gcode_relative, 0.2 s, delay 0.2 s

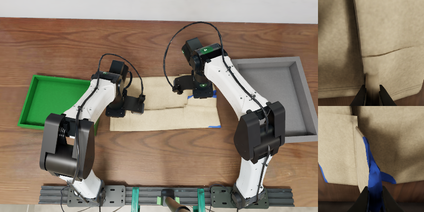R 366 -118 104, -1 -15 -99, 100 4 -1, 11. L 309 189 46, -3 0 -100, -100 5 3, 12. Camera 43 51 885, 32 -2 -95, 1 -100 2

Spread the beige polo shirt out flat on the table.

T1 G91 G1 X0.0 Y0.0 Z0.0 A0.0 B0.0 C0.0 S0.0
T2 G91 G1 X-0.4 Y-0.1 Z-0.3 A0.0 B-0.1 C0.0 S0.0
